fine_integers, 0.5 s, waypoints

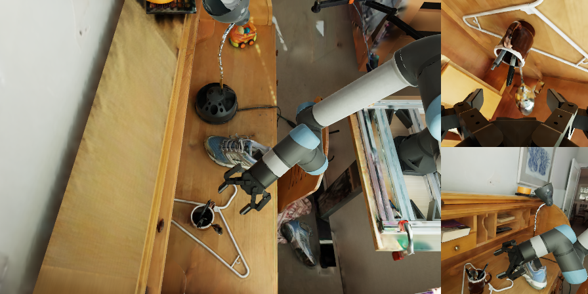R 673 261 165, 67 54 -51, -74 52 -43, 85. Camera 690 519 1049, 3 -44 -90, -100 -7 1
67258,26073,16543,-11842,17398,980,8458

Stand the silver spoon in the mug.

67107,26082,16757,-11842,17388,975,8477
